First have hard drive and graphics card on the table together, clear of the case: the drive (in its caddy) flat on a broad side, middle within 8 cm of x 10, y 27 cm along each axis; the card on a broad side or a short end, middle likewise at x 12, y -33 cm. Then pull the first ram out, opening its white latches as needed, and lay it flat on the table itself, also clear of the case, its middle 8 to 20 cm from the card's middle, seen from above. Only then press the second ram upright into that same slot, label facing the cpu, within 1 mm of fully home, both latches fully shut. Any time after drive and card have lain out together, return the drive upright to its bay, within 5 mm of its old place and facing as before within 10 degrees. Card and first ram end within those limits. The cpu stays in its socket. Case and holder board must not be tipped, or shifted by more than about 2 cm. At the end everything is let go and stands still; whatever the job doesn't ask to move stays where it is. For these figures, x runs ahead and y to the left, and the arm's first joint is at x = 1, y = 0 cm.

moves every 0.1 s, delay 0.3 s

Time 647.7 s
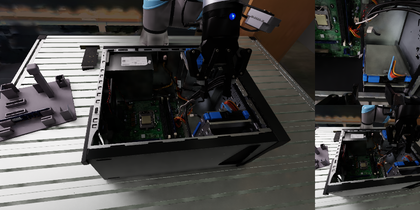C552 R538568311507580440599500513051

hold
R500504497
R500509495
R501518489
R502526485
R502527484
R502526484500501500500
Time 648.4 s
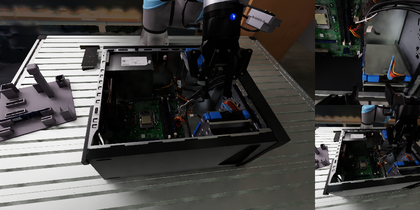C552 R539568310507580440599500513051

R502522486
R502518488
R501513491
R500509494
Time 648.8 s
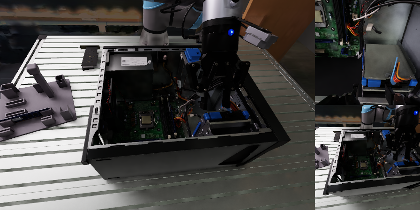C552 R539574306507580440599500513051

R500505497500500500460
R500503499500500500460
R500502500500500500460
hold
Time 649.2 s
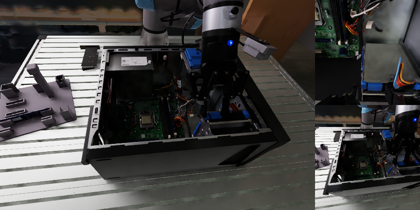C552 R539577304507580440599500512051

R500502500501500500461
R500502500501500500461
R500502500501500500461
hold
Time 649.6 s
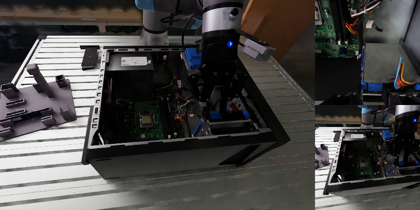C552 R539577304507580440599500512039

hold
hold
hold
R500496501
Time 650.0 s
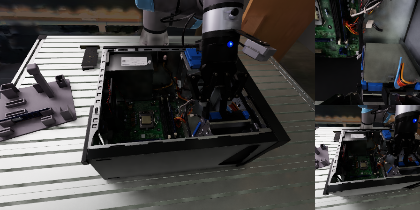C552 R539577304507580440599500512039

R500490501
R500475501
R500461500
R500440500
R499425500
R499412500
R499405500
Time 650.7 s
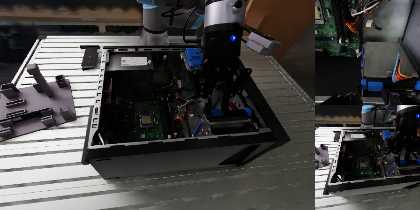C552 R540573304507580441599500512039

R499406502
R500409505500499500490
R505427519502495502490
R510443533503490503490
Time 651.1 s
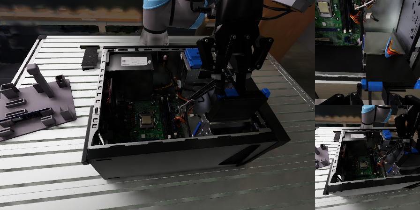C552 R540554304507580441599500512039

R519463556506483506490
R527477575509477508490
R534487591511472510490
R539492601512469511490
